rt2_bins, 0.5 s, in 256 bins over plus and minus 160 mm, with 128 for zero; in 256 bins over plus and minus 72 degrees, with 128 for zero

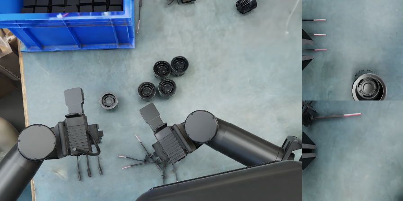R 225 -14 14, 0 0 -100, 34 -94 0, 8. L 301 207 63, 9 0 -100, 1 -100 0, 19. Camera 164 47 955, 24 -5 -97, -19 -98 0

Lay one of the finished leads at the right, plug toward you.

0 128 128 136 128 128 128 255 128 128 128 128 128 128 208
